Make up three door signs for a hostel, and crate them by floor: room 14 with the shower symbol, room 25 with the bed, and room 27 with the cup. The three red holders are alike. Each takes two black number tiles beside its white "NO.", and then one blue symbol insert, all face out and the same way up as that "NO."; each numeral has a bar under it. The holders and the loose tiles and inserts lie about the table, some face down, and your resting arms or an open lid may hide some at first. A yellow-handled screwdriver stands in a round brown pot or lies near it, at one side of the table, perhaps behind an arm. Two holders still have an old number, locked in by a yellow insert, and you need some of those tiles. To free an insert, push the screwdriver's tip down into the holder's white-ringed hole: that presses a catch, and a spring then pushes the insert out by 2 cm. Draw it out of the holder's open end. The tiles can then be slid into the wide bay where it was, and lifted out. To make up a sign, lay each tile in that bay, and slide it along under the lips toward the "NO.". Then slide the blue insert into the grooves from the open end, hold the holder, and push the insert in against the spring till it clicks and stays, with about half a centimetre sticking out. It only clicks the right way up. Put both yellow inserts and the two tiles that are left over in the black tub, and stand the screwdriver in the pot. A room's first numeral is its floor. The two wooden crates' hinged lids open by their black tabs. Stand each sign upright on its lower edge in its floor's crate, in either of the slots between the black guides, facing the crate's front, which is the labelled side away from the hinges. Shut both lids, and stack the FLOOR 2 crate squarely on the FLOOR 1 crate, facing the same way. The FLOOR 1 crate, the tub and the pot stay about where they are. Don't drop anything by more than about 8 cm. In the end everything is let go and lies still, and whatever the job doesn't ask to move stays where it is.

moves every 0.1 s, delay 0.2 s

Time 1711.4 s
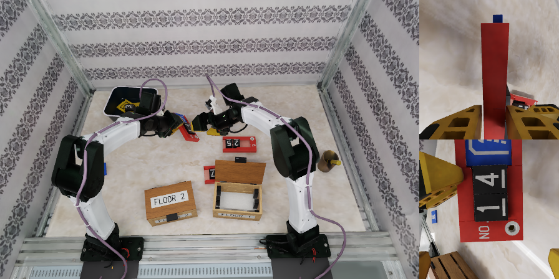C556 R485694385421561500557574535091 L466695395550572547567433531016

R501504501
R501504500
R500504500
R500503500
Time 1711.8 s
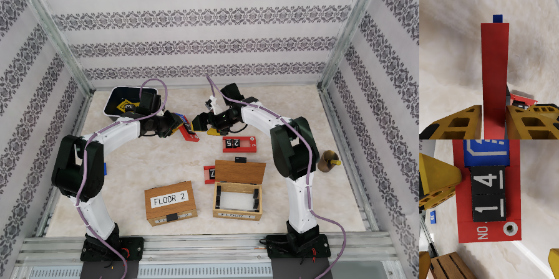C556 R486694386421561501558574535091 L466695395550572547567433531016

R500503500
R500502500
hold
hold
hold
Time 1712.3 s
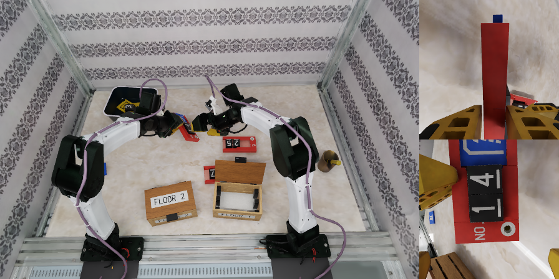C556 R486695386421562501558574535091 L466695395550572547567433531016

hold
R493502502501500501500
R485505505502499502500
R480509505502499502500
R479508506503499503500
R482501508505500503500
R485495510506501504500
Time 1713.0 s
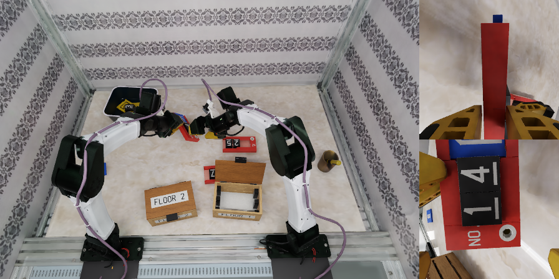C556 R482701384422563497558574533091 L466695395550572547567433531016

R489493511506501504500
R490496510504501503500
R491499508503501502500
R490499507503500502500
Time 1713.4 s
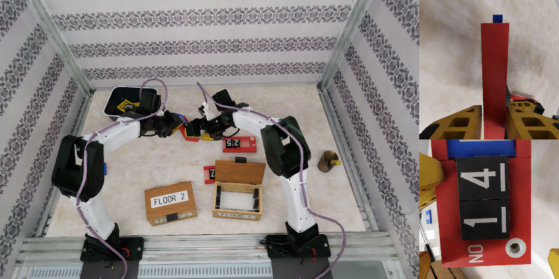C556 R479701384421562498557574535091 L466695395550572547567433531016

R489497507504500502500
R490495508504500503500
R491492510505501503500
R493490511505501503500
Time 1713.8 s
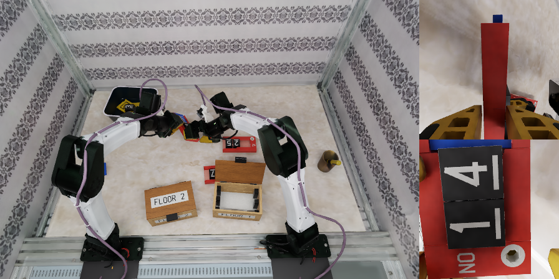C556 R477705383422563496558574534091 L466695395550572547567433531016

R494489511505501503500
R495489510505501503500
R494489510505501503500
R495489510505501503500
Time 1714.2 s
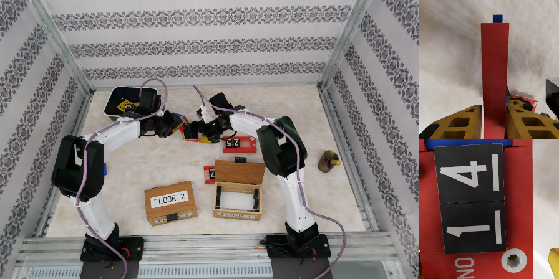C556 R477705383422562496558574534091 L466695395550572547567433531016

R495490509505500503500
R496492507504500502500
R498495504
hold
